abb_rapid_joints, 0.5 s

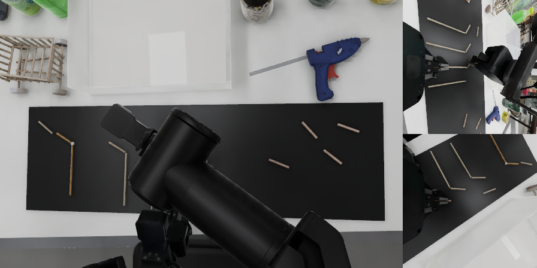R joints -60 -12 83 -66 -63 65 -1, 465 -12 21, 12 18 -98, 82 -58 0, 4. L joints -2 16 -54 -102 48 27 58, 357 -23 21, 70 -7 -71, -10 -100 1, 3. Camera 444 -207 862, 5 16 -99, -1 -99 -16
T_ROB_R: MoveAbsJ [-60.1,-12.0,82.9,-66.4,-62.6,65.2,-0.8], vmax, fine, tool0;
T_ROB_R: g_MoveTo 3.6;
T_ROB_L: MoveAbsJ [-2.5,16.2,-53.9,-101.9,47.8,26.8,58.4], vmax, fine, tool0;
T_ROB_L: g_MoveTo 3.1;

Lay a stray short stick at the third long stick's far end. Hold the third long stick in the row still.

T_ROB_R: MoveAbsJ [-59.8,-12.3,82.6,-66.8,-63.1,65.4,-1.8], vmax, fine, tool0;
T_ROB_R: g_MoveTo 20.6;
T_ROB_L: g_MoveTo 0.0;
